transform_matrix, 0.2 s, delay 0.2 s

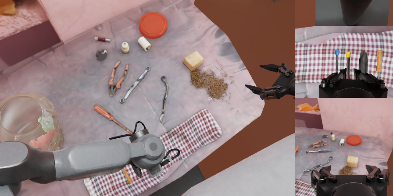R 301 -448 257, 75 33 -56, 40 -92 -1, 89. L 244 -16 40, 2 1 -100, -5 100 0, 21. Camera 124 30 1110, 29 -15 -95, -45 -89 0
right matrix: 0.520 0.400 0.755 0.301 0.222 -0.917 0.333 -0.448 0.825 -0.006 -0.565 0.257; gripper: 0.089
left matrix: -0.999 -0.048 0.023 0.244 -0.047 0.999 0.005 -0.016 -0.023 0.004 -1.000 0.040; gripper: 0.021

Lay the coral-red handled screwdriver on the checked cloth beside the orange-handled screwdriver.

left matrix: -0.973 -0.217 0.073 0.316 -0.217 0.976 0.020 -0.001 -0.076 0.004 -0.997 0.083; gripper: 0.029
